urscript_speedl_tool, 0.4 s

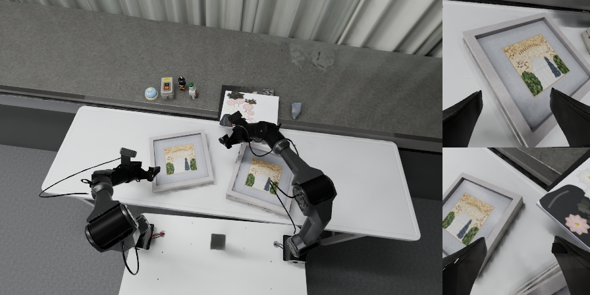R 50 839 494, -54 74 40, 73 18 66, 76. L -272 892 374, 41 72 56, 90 -24 -35, 85. Camera 1001, 2 89 46, 100 -2 0

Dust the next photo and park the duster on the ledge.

speedl(in_tool([0.038, 0.120, -0.075, -0.26, 0.08, 0.16]), a=5) # right
rq_move(64) # right
speedl(in_tool([0.000, 0.000, 0.000, 0.00, 0.00, 0.00]), a=5) # left
rq_move(37) # left
